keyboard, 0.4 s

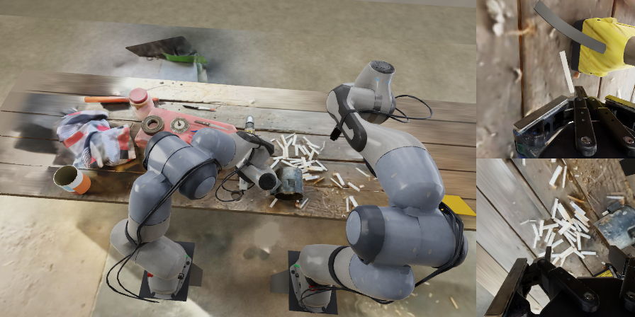R 421 863 565, -1 100 -1, -62 -1 -79, 79. L 131 1169 549, 0 83 56, 0 -56 83, 0. Camera 1200, 2 89 46, 100 -2 0

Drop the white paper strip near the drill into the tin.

R> x1 L> d1 f1 w1 x1
